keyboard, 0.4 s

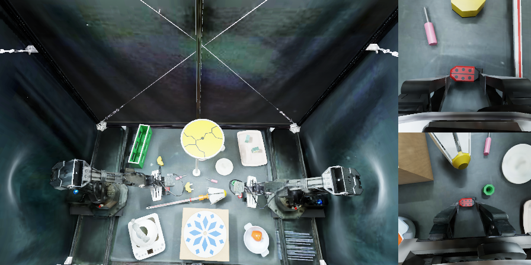R 235 1216 221, -41 91 5, 12 0 99, 40. L -167 1218 252, 41 91 3, 12 -2 -99, 40. Camera 1250, 1 90 43, 100 -1 0

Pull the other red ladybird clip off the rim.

R> d2 f1 z16 L> a1 z16
